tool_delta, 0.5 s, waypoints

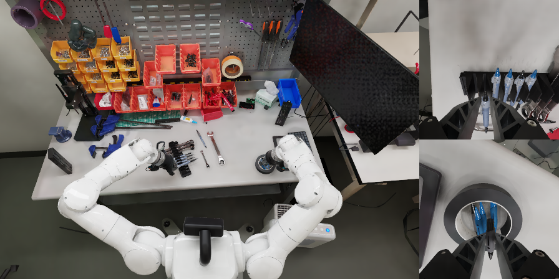R 299 1162 595, -16 95 25, -88 -3 -48, 11. L -171 1149 558, 42 89 19, -42 0 91, 10. Camera 1216, 0 85 53, 100 0 0

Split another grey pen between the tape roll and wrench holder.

R511491503500505490489 L510502501500500500490
